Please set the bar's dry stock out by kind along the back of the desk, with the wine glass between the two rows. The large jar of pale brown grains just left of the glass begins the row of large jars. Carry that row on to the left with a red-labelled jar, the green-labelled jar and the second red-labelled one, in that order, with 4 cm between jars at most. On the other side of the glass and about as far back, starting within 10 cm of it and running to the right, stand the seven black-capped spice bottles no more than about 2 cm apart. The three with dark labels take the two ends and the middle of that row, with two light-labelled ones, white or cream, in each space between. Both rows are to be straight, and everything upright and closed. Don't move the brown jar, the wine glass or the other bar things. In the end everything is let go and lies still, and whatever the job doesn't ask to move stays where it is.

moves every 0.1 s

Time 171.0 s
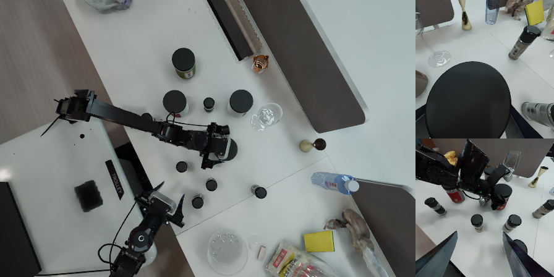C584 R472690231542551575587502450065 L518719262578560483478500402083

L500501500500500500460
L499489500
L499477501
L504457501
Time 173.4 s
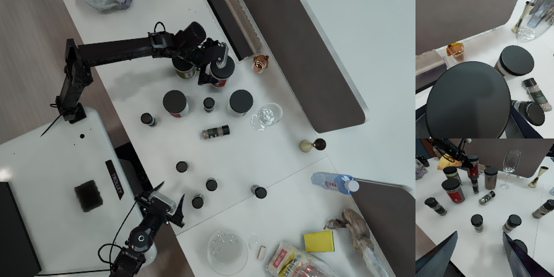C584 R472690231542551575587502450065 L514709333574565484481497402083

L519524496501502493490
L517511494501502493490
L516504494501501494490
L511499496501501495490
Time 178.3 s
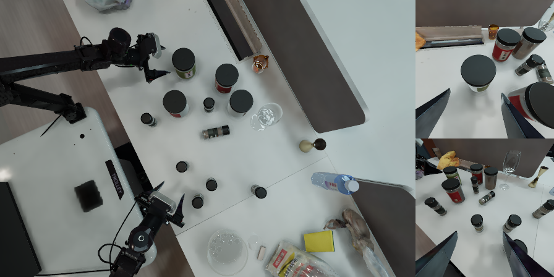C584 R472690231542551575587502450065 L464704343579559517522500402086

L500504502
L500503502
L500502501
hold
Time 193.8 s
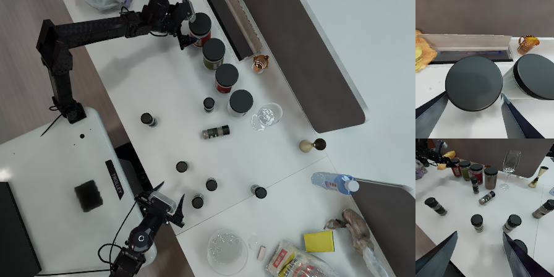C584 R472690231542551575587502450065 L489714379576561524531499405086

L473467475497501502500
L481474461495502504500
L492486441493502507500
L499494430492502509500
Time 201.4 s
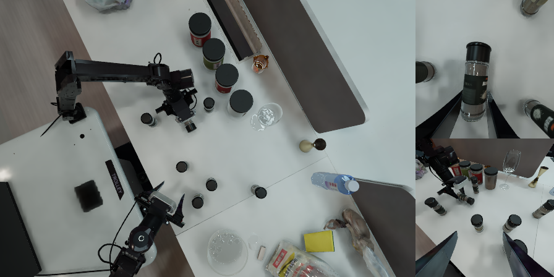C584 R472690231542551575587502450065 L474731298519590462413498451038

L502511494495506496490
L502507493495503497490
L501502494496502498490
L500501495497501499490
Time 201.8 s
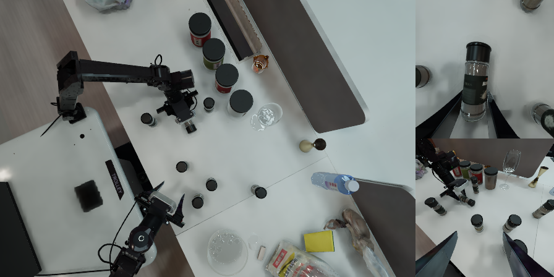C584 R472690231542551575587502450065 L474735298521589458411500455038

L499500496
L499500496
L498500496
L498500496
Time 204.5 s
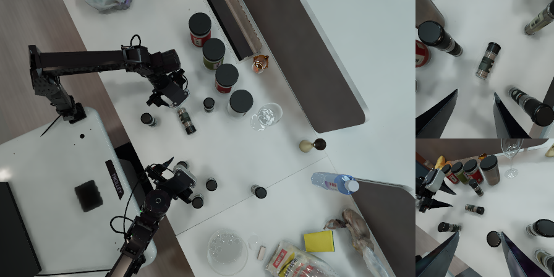C584 R478689252531564570565539435060 L468711309531591472435499424060

R503505528500521538500 L474473537504453504500
R502508526499522538500 L474476538503452501500
R503510524498524538500 L475476538502452499500
R503513522496526537500 L474477541502452496500
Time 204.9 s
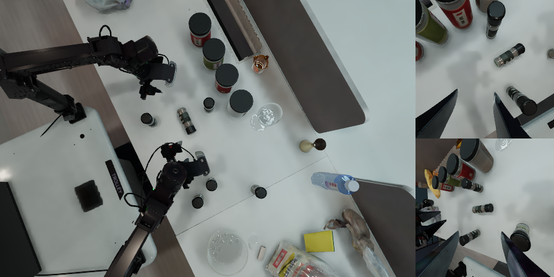C584 R480692263518576562521559422060 L459702322539592496488501401060

R503515520495527536500 L473477543502452494500
R502518517494528535500 L474479543501457493500
R503520516493529534500 L475480542501463493500
R502524513491529533500 L480485534501475495500
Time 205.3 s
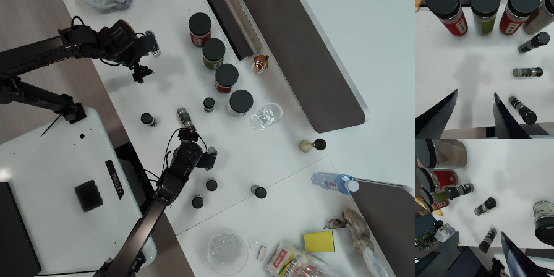C584 R482698270506584554474554420060 L451694336542590516533501406060

R501527511489530533500 L485489526502484497500
R501530510488531532500 L492494514501493499500
R502531510487532531500 L496497507501497499500
R501530510487529527500 L499497503
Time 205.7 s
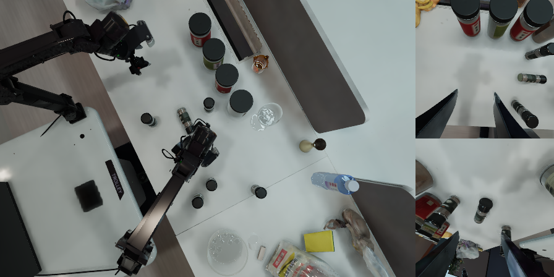C584 R484711277490590542426522436060 L447692342541589521545500411060

R499530508487526523500 L500497503
R496525505490518516500 L500498503
R495521502493513512500 L500498503
R496510500496507507500 L501499503
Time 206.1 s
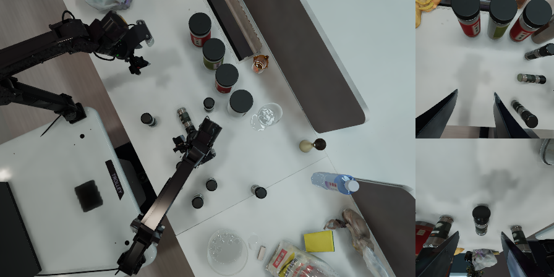C584 R483721280482592536412501453060 L447692342542588521545500411060

R497502499498503503500 L500499502
R497498498
R497498498
R497498498
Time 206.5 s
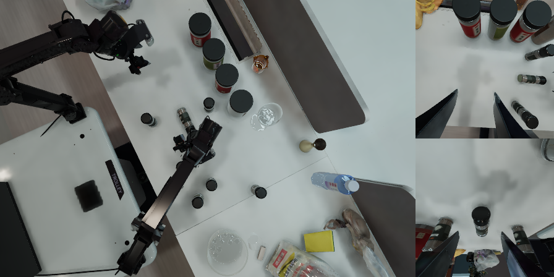C584 R483721281482592536411500455060 L447691343542588522545500411060

R497498498
R498499498
R499499499
hold
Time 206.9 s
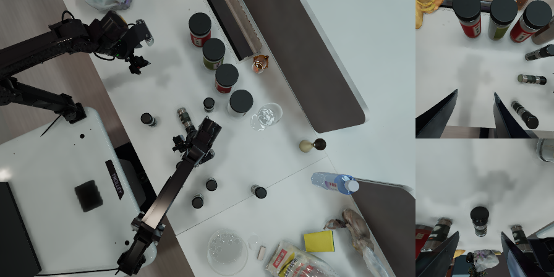C584 R483721280481592535411499455060 L447692343542588522545500411060

hold
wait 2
R498507503501501501500
R496514505501502501500
R495520509501503500500
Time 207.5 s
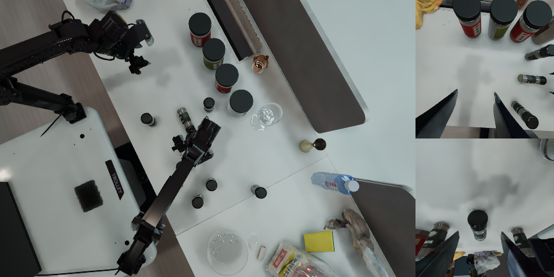C584 R482725281481592535410498456060 L447692343542588522545500411060

R496519512502503499500
R498518512
R500519509
R501517506
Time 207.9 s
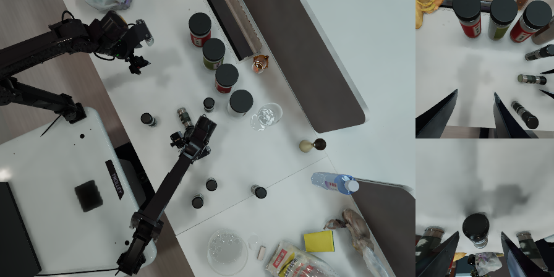C584 R480731284482591537409499458060 L447692343542588522545500411060

R500514504
R501509503
R501506501
R502504500
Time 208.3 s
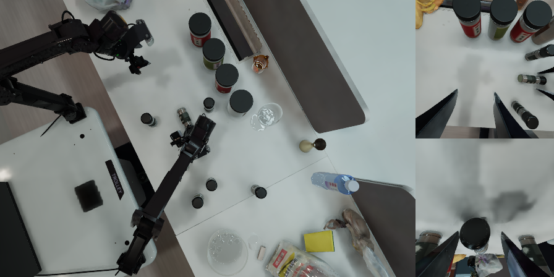C584 R479733285482591537409499458060 L447692343542588522545500411060

R502504500
R502503500
R502503500
R501503500
R501502500
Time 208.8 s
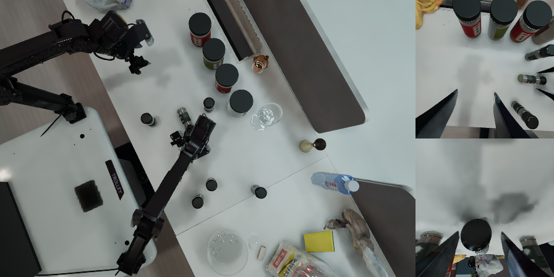C584 R480733285483591537409500458060 L447691343542588522545500411060

hold
hold
hold
hold
R500500500500500500460
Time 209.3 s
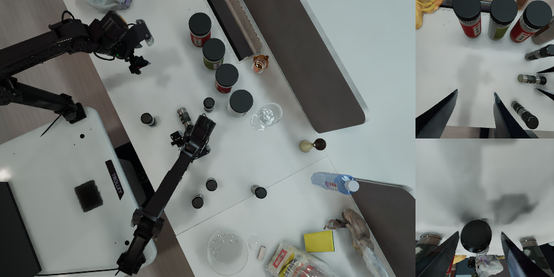C584 R480734285483591537409500458053 L447691343542588522545500411060

R500500500499500500460
R500500500500500500460
R500500499500500500464
R500500499500500500464
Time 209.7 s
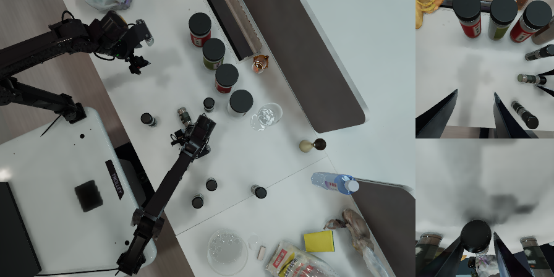C584 R480734285483591537409500458036 L447691343542588522545500411060

R500500499500500500465
R500488499
R500475499
R506457498505492493490
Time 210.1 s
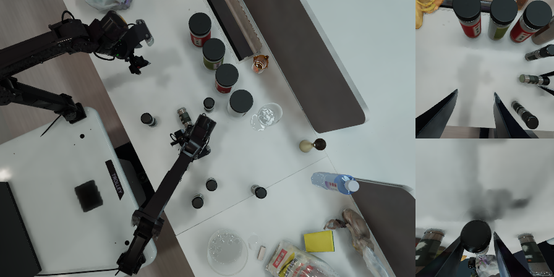C584 R480731285483592535409499458036 L447691343542588522545500411060

R512446499511484485490
R522446497513479478490
R529451498514477475490
R534465497512477474490
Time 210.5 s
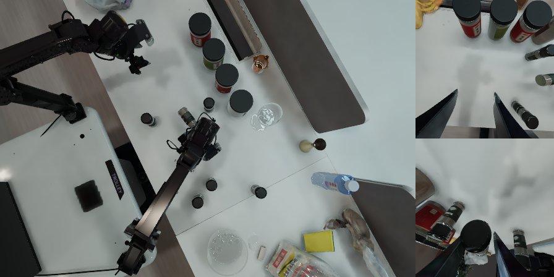C584 R489714283496590544426527439036 L447691343542588522545500411060

R536473496511477473490
R537479496510477471490
R538480498510477469490
R538483499509478468490
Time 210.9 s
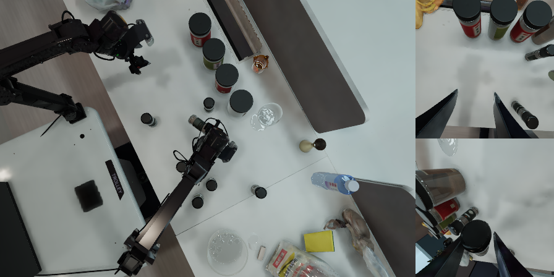C584 R502711279511585552459551425036 L447691343542588522545500411060

R538485500507479468490
R538487500506480467490
R538487499505481466490
R539487499503482465490
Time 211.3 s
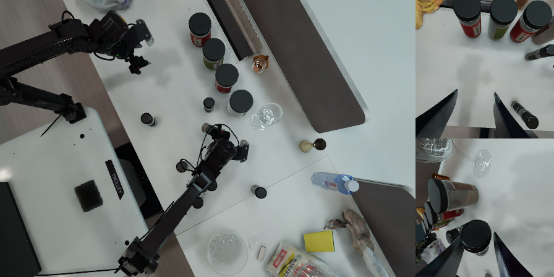C584 R515712276527577557499560420036 L447691343542588522545500411060

R540486499501483464490
R541486499500484464490
R542485498499485464490
R544484497497486463490
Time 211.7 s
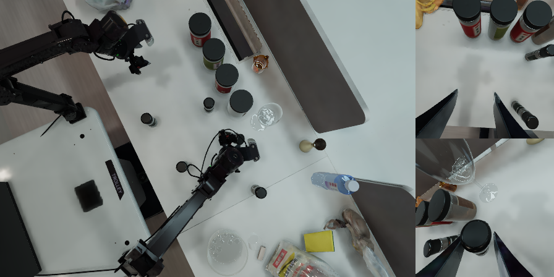C584 R529712273544566561537548421036 L447691343542588522545500411060

R546484497495487463490
R549485497493489464490
R551485495491490465490
R549484496492493469490
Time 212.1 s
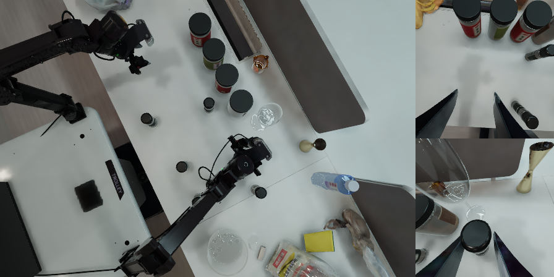C584 R546713269558555560561518423036 L447691343542588522545500411060

R546481499494494473490
R532488504498496481490
R520496506501497489490
R512499507502499494490
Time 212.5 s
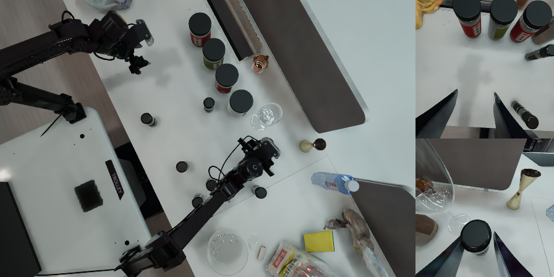C584 R556715268564550559566503425036 L447691343542588522545500411060

R508496507503499495490
R507489506504499495490
R505488504504499496490
R504488504503499497490
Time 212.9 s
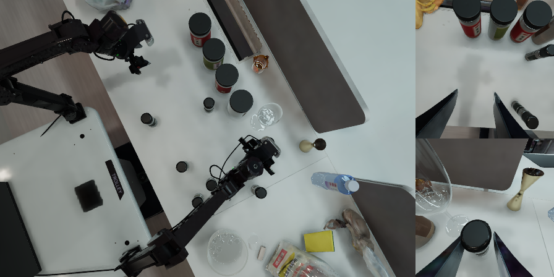C584 R557716269564548559567502426036 L447691343542588522545500411060

R504488504503499497490
R504489503503499497490
R503489503503499497490
R503489503503500497490
